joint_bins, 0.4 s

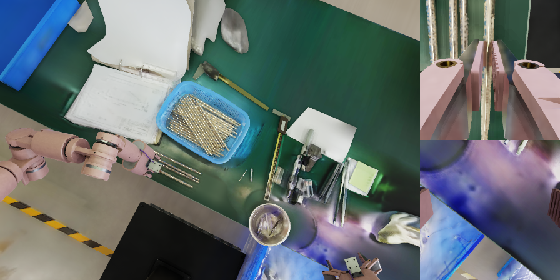R joints -72 53 120 -130 56 136 -17, 393 -437 134, 32 0 -95, 65 -73 22, 81. L joints -132 -77 144 -103 -49 94 10, 389 184 46, 0 -19 -98, -100 -1 0, 7. Camera 354 -33 1045, 20 10 -98, 44 -90 0

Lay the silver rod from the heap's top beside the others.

128 128 128 128 128 128 128 255 135 127 130 133 135 121 132 0
